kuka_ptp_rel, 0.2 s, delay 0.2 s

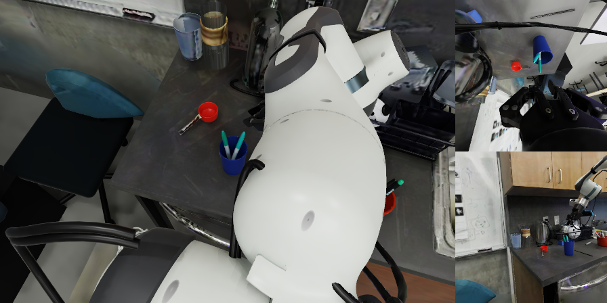R joints 9 -13 -17 -133 39 108 -109, 453 82 222, -3 66 -75, -99 8 11, 32. Camera 14 -17 836, 47 17 -86, 31 -95 -2

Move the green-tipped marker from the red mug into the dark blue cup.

PTP_REL {A1 -1.71, A2 -1.92, A3 0.48, A4 -2.10, A5 -1.47, A6 3.03, A7 2.89}
GRIP(31.7)
